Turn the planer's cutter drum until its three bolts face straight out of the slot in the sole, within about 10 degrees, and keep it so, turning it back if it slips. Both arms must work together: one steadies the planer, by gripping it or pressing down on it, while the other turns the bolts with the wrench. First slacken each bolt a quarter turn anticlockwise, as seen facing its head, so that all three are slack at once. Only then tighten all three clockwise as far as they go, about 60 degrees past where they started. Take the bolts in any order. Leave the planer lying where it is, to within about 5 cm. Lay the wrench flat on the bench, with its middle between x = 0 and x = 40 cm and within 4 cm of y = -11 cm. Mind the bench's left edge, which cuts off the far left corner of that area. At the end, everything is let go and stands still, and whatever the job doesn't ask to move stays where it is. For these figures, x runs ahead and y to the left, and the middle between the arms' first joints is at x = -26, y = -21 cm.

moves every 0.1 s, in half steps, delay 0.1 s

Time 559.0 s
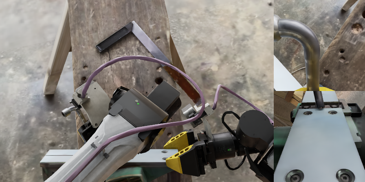C570 R517683278402512482501586551075 L475673290443578526568527568008

L471472507509502523493
L473474508509504523493
L477476509509504521493
L481480510508504518493
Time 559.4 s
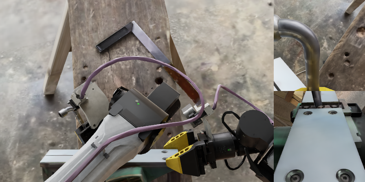C570 R517683278402512482501586551075 L473672289440576526566529569008

L485484509507504514493
L490488508506502510492
L494494507505502505493
L499498504
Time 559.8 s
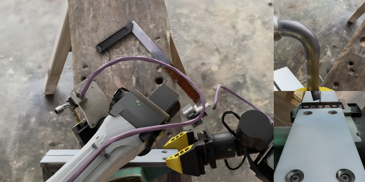C570 R517683278402512482501586551075 L471670290436571529565531569008

hold
hold
hold
hold
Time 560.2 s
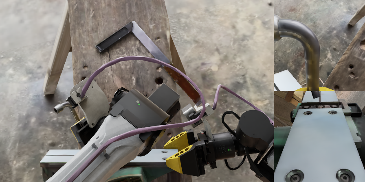C570 R517683278402512482501586551075 L471669291435570530565531569008

hold
L502508492
L501512486499498498493
L501516480
L501514480
L501512480
L502508482
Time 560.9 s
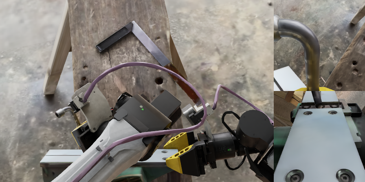C570 R517683278402512482501586551075 L471672289434569529565533568008

L502504484501498494492
L501502486499498494493
L500504484498498493492
L500506482494498492493
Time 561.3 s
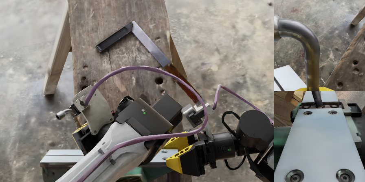C570 R517683278402512482501586551075 L472672288434569530565533569008

L500514465483496492493
L502524449471496491492
L513530454475494486493
L526536463479494478492
L538542470484492473492
L551548476488492466492
L551548476488492466492
L550550479480500472493
L551550486475508477492
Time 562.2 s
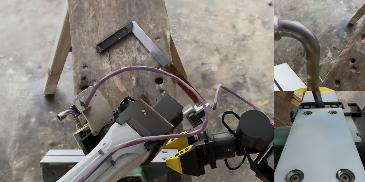C570 R517683278402512482501586551075 L472673288435570530565532569008

L551550486469512482492
L549550483467514484492
L548548481466514486492
L545548478464514487492
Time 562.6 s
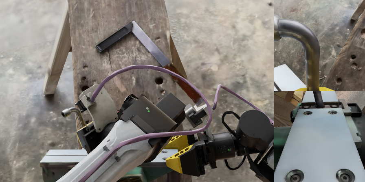C570 R517683278402512482501586551075 L474674289434570529568538562008

L539544477458518494492
L533542473452524501492
L524526487462522505492
L513510499473522508492
